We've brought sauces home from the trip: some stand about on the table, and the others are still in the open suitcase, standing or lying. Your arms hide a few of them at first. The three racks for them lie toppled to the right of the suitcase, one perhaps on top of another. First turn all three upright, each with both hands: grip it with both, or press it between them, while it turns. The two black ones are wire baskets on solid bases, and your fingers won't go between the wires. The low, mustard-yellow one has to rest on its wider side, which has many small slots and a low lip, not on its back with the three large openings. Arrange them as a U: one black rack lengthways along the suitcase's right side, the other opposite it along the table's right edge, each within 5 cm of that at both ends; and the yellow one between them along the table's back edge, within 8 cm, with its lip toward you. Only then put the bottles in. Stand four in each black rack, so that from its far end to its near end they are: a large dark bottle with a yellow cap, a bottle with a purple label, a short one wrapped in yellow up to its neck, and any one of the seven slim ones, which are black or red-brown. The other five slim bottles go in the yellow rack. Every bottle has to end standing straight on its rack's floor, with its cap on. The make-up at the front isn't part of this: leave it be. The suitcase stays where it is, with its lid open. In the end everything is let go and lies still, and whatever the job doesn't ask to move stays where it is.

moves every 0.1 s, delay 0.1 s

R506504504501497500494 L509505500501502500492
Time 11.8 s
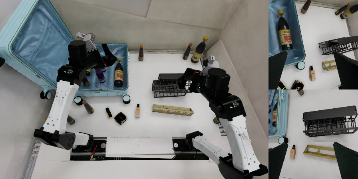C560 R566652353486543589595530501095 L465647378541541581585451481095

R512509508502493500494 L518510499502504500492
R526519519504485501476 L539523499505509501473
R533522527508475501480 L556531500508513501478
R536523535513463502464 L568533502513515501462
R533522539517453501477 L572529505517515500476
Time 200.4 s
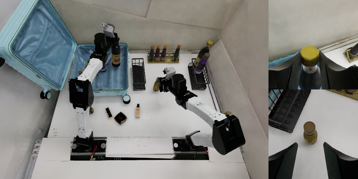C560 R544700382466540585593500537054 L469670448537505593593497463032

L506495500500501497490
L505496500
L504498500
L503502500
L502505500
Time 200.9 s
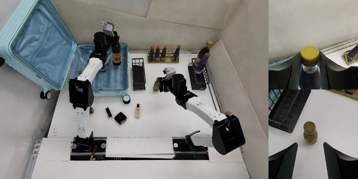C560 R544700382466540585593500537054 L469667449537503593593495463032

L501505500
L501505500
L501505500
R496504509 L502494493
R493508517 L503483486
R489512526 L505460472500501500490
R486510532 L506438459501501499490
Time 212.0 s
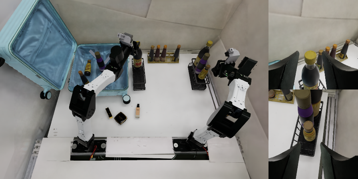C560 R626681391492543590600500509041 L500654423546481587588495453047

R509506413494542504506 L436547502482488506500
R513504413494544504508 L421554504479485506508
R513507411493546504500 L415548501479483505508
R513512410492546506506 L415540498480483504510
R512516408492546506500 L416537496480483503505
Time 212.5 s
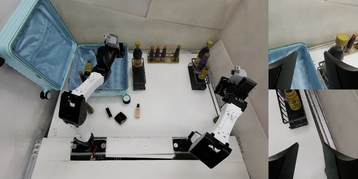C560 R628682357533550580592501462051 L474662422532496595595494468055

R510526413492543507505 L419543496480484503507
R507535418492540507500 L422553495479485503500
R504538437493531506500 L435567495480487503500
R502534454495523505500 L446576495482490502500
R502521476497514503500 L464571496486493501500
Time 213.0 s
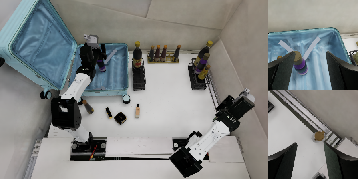C560 R631691327562558553565500424056 L443671421511513599599494490063

R502509488500508501500 L476561497489496501500
R503500496501505499500 L488540501494498501500
R503498498502504499500 L495527504497500501500
R503498498502503499500 L497522505
R503498499502503499500 L497522504
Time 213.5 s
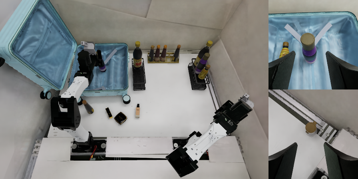C560 R631696322565561546559499419056 L436683418505522597600494496063

R502498499 L497524504497500500500
R502498500 L497525504496500500500
R502498501 L497523503496500500500
R502498502 L498515501
R502498502 L499504500
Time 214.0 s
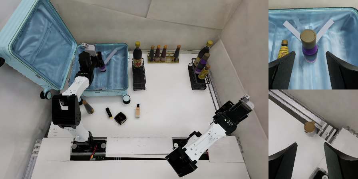C560 R632696321566560545557500418056 L435689419505525597600494496063

R502498502 L500496500
L500495501
L500497500
L500497500
L500497500
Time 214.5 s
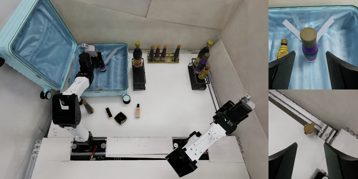C560 R632695322567559546556500417056 L435689419506525597600494496063

L500498500
L500498500
L500498500
L500498500
L500498500
L500498500
L500498500
L500498500
L500498500
L500498500
L500498500
R506506504 L500500509
R512512509 L501503519
R518518514 L501506529
R522520517 L502512535
R522514516 L502515531
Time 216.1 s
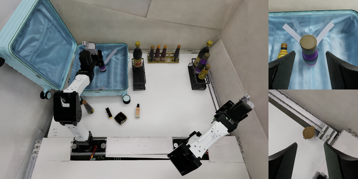C560 R635700324565562544556500417056 L435689424506524597600494496063

R521508515502500496500 L502511527
R515500511503500495500 L502505518
R510496507503500496500 L502501511
R505494504502500496500 L501502505
R503494502502500497500 L501503504
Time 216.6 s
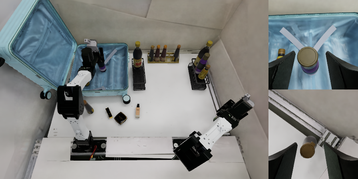C560 R640706328565562544556500417056 L436691431506524597600494496063

R501495501 L501504504
R501496501 L501504504
R500497501501500499460 L501504503500500500460
R500498501501500499460 L501503502500500500460
R500499500500500499460 L501501501500500500460
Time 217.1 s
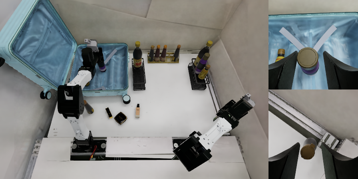C560 R641704328566561545556500417034 L436692432506525597600494496043

R499499500500500500477 L501500501500500500468
R499499500500500500477 L501500501500500500468
R500499501500499500477 L501500501500500500468
hold
hold
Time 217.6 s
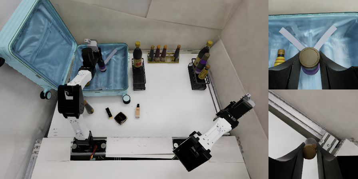C560 R641704328566560545556500417024 L436692432506525597600494496033

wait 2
R500485501 L501485500
R500471501 L501470500
R500459501 L500458499
R503450502 L500446499
R502463501 L500447500507500500490
R500480500 L500450501510500500490
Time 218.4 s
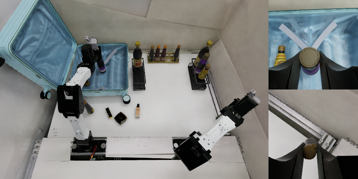C560 R641694328566560545556500417024 L436691432506533594600494496033

R499494499 L500457501511500500490
R500495499 L500459500510500500490
R502492501 L500457501512500500490
R503491502 L500456502512500500490
R503490502502500497490 L500458502512500500490
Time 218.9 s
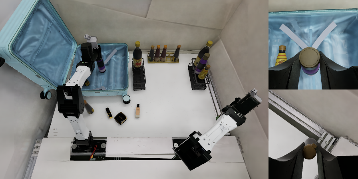C560 R640694327565562544556500417024 L436689432506534594600494496033

R503491502502500497490 L500460502511500500490
R499486514501497498490 L504458496509500500490
R495480526501494498490 L508461490506500500490
R488466548501488499490 L516457478
R482460561501485500490 L523454468
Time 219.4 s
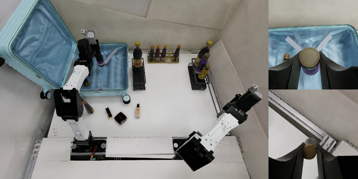C560 R640688333563560549562499421024 L436673431506522597600495495033

R479458569500485501490 L528451460494499500490
R477458571500485502490 L528449456492498499490
R477469571499485502490 L530460458490497499490
R476479572499485502490 L532475461488496499490
R475492575498483502490 L545503469485496500490
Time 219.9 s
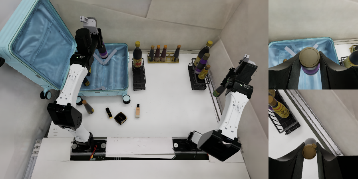C560 R631670365547558566582499442024 L450640416509513599600495492033

R474500579498482502490 L556525476482495501490
R476505573499482501490 L567543485481495501490
R478506565500483501490 L571551493481494502490
R484511543501487500490 L569565510483492503490
R490513528503492499490 L566577522483491504490
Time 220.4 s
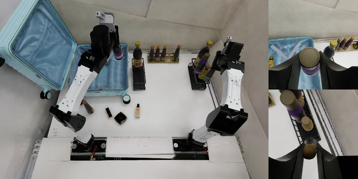C560 R622672393530562572592500462024 L476629403513514598599491488033

R494509513503496499490 L561589533484491505490
R496506507503498499490 L559592539486491506490
R496505504 L550589538488491505490
R496505502 L545582535491492504490
R496506501 L528571526493493503490
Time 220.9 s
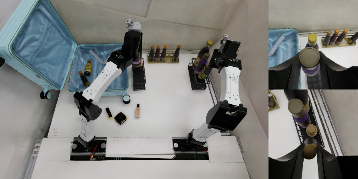C560 R621673398528560575594500465024 L502649411511525596599493491033

R495506501 L515561517495494502490
R496504500 L505546511496494502490
R497500500 L500540509496494502490
R499497500 L498535506495495503490
R500495499 L497534506495495503490
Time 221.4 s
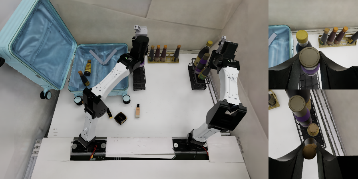C560 R620676399527561575594500466024 L509658415510525596599492492033

R500495499 L498537504494495504490
R500495498 L498539504493495504490
R500496498 L498537503493496505490
R500497498 L498530503494497504490
R500499499 L500524503495499503490
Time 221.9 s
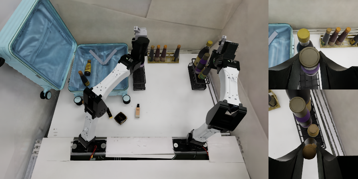C560 R620675399527560575594500467024 L508661416506525597600492496033

L501519502496500503490
L501512500497500502490
L500505499
L499500498
L499497499
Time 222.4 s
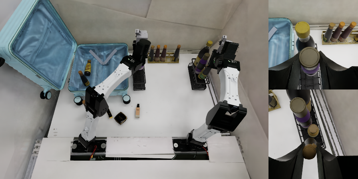C560 R620674398527560576594500467024 L508667417504530595600494497033

L500497499
L500497499
L500497499
L499497499
L499497500
L499497500
L500497500
L500497499
L500497499
L499497500
L500497500
R499511500 L499505499
R498521500498500500490 L499514498
R498530501 L498523498
R498529502 L498520497
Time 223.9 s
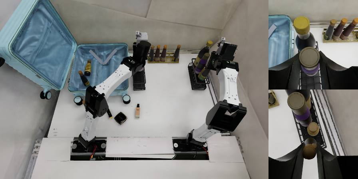C560 R619679398526562574594500467024 L508674416504532595600497497033

R499522505503500499490 L500506500505501496490
R501517505505500498490 L502493503507501494490
R501512505505500498490 L504486507508501493490
R501510504505500498490 L506493508506501495490
R501501504505500498490 L506498509505501496490
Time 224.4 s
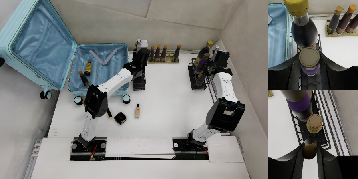C560 R619692398525564573595500467024 L508684416503534594600498497033

R501501502503500499490 L506504511504501496490
L505506510503501497490
L504508508
L503509507
R500501498 L503510507
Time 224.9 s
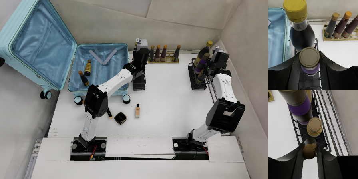C560 R619692399526560575595500467024 L509683418504530595600495497033

R500501498500500500518 L503510506
R500501498499500500518 L503510506
R499501498499500500517 L502510506
R499501497 L501508504
R499501497 L500504503
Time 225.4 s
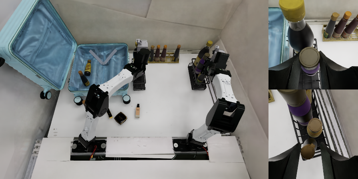C560 R619692399526560576595500467041 L509684419505529596600494497033

R499501498
R499502498
R499502498 L500502499499500501516
R499503498 L500502499499500501516
R499503498 L501502499499500501516
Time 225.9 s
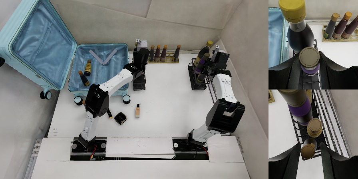C560 R619692399526560576595500467041 L510684420505528596600493497040

R499502498 L499506497498500503500
R500502499 L498509496496500504500
L498509496496500504500
L498509496496500504500
R498492494 L498508497497500503500
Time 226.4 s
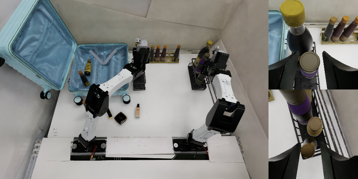C560 R619692399526561575595500467041 L510683420505527596600492497049

R496483489 L499506497498500503500
R494467481 L499494490
R492453476 L499483482
R493451479 L497466470
R494455482 L494448461
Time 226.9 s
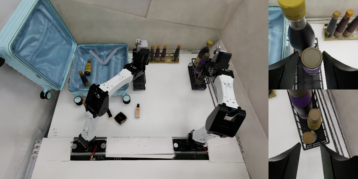C560 R617685393526561575595500467041 L509685418504531595600496497049

R497474489 L480442460501498500500
R498490494 L465446466501497502500
R500498499 L439461473499494506500
R501498501 L419478478496492512500
R501496503 L405492485493491517500
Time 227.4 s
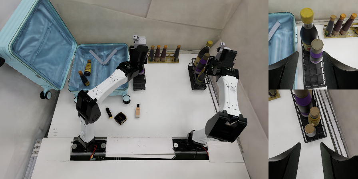C560 R616677388526561575595500468041 L502667406505530595600498496049

R501495504 L402495491491492519500
R501495504 L407498503490493519500
R502496504 L412503511488495520500
R501499503 L416508519486497520495
R501502503 L419506525485498519495
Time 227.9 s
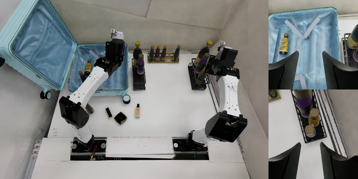C560 R616675389526560576595500468041 L464663406483537591598519510048

R501503502 L426510530486499518493
R501503501 L431520533485499518500
L443543534485501515500
L452556536486502512500
L461568538489502509500
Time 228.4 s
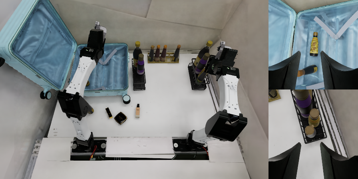C560 R616676389526561575595500468041 L433666418468546583590541513041

L467573542493502507500
L470578545495502505500
L470579547496502504500
L469575547498501504500
L469571546499501504500
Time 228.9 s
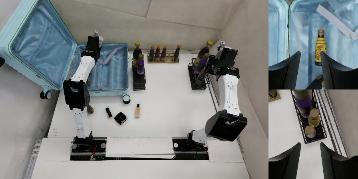C560 R616676389526561575595500468041 L418694431462554575586551507041

L475552539502501503500
L481532535504501502500
L490508525507501500500
L497492519508502499500
L500489512507501499500
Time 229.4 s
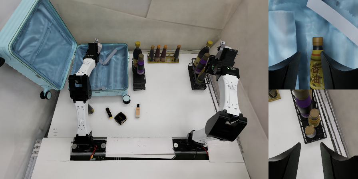C560 R616676389526561575595500468041 L410715441459557572584555504041

L500492509506501499500
L500494508505501499500
L500494507505501499500
L500496506504501499500
L499498504
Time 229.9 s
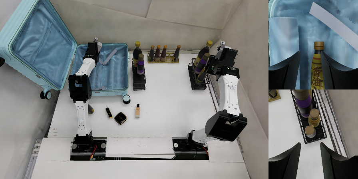C560 R616676389526561575595500468041 L410713443460554574584554505041

L498500501
L498501499
L499502498
L500503498
L501503498
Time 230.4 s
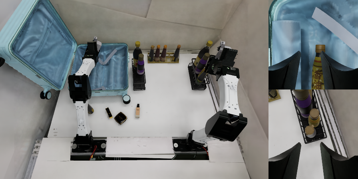C560 R616676389526561575595500468041 L409712444461552576584554506041

L501503498
L501503498
L501503498
L501503498
L501503498
L501503498
L501502498
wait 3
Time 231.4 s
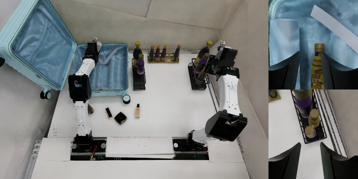C560 R616676389526560575595500468041 L409713444461553575584554506041

L501498500
hold
L502507502
L503515503
L503523505
L503530507500499500500
L500532508
L497533507
L493528506
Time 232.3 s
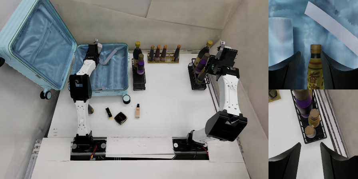C560 R616676389526561575595500468041 L409719445461554575584554505041

L492524507
L494517507
L495514505
L495511504
L495510503
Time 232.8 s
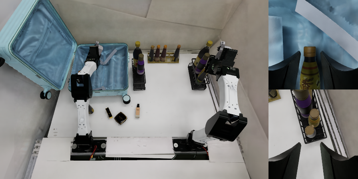C560 R616676389526561575595500468041 L409724446461554575584554505041

L495509503
L495510503
L495510502
L496508501
L498503500500500500495
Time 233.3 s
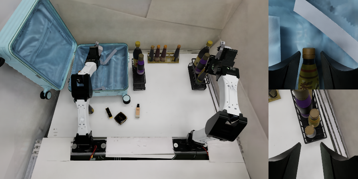C560 R616676389526561575595500468041 L408726446461553575584554506041

L500499500500500500495
L502499500500500500495
L501499500500500500495
L501499500500500500495
L501498500500500500495
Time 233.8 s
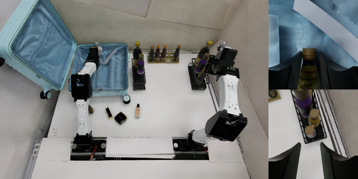C560 R616676389526561575595500468041 L408727446460553575584554506033

L502499500500500500495
L502499500500500500495
L501498500500500500495
L501499500500500500495
L501499500500500500495
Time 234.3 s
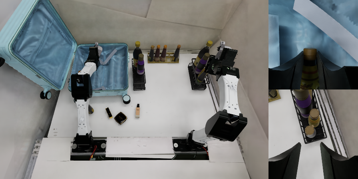C560 R616676389526561575595500468041 L408727446460553575584554507026

L501499500500500500495
L501499500500500500495
L501499500500500500507
hold
hold
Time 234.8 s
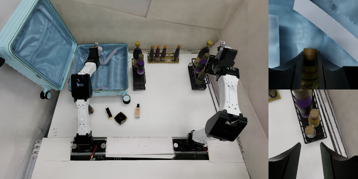C560 R616676389526561575595500468041 L408727446460553575584554507026

hold
L500486500503494498500
L499473500505488496500
L497458499509482491500
L495444501513478487500
L495440500515480482500
